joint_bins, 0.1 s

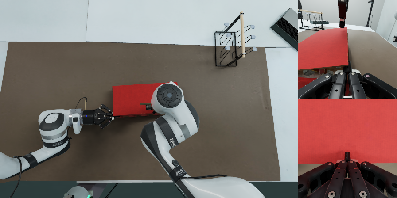R joints 49 16 -18 -101 6 117 27, 526 -53 143, 1 0 -100, 7 -100 0, 0. L joints 61 40 -69 -136 -66 131 139, 483 156 94, 6 -98 -17, -99 -7 10, 4. Camera 458 11 882, 15 -2 -99, 1 -100 2

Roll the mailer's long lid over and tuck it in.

128 128 128 128 128 130 129 0 128 128 128 128 128 128 128 1
